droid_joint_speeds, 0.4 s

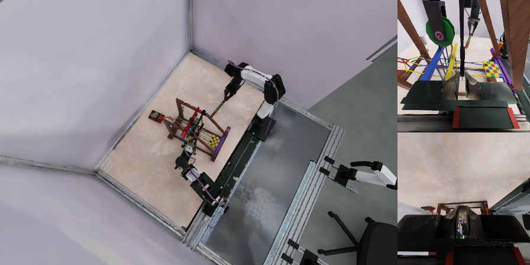R joints -18 94 70 -69 -15 77, 281 -310 111, 2 29 -96, -100 10 1, 16. L joints -15 99 32 69 70 -4, 298 65 151, 12 -99 1, -99 -11 5, 12. Camera 128 300 1298, 15 -24 -96, -84 -54 1

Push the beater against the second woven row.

[0.00, 0.00, 0.00, 0.00, 0.00, 0.00, 1.00, 0.00, 0.01, 0.00, 0.02, 0.00, 0.00, 1.00]
